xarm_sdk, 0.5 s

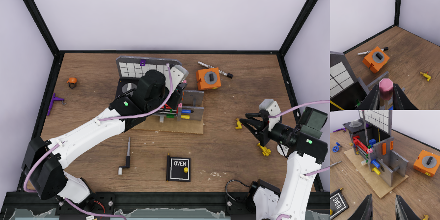R 215 -244 266, 65 66 -37, 71 -70 1, 22. L 325 -38 302, 66 -66 -36, -71 -71 0, 13. Camera -178 25 979, 51 -1 -86, 0 -100 1
right.set_servo_cartesian([215.1, -243.9, 266.4, 179.1, -68.1, 46.3])
right.set_gripper_position(194)
left.set_servo_cartesian([325.4, -37.8, 301.8, 179.4, -68.6, -44.5])
left.set_gripper_position(111)

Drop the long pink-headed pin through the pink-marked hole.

right.set_servo_cartesian([215.1, -243.8, 266.5, 179.2, -68.0, 46.1])
right.set_gripper_position(187)
left.set_servo_cartesian([328.1, -35.2, 291.1, 178.3, -70.0, -43.0])
left.set_gripper_position(0)
